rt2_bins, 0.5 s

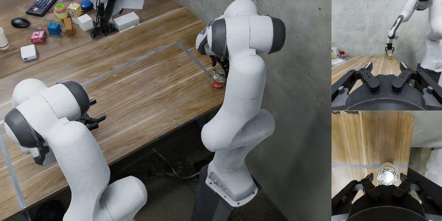R 402 -529 99, 0 0 -100, -100 0 0, 85. L 453 78 179, 0 -100 0, -100 0 0, 85. Camera -365 275 1264, 49 -32 -81, -54 -84 0

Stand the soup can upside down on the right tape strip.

0 128 128 160 128 128 128 0 128 128 128 128 128 128 1
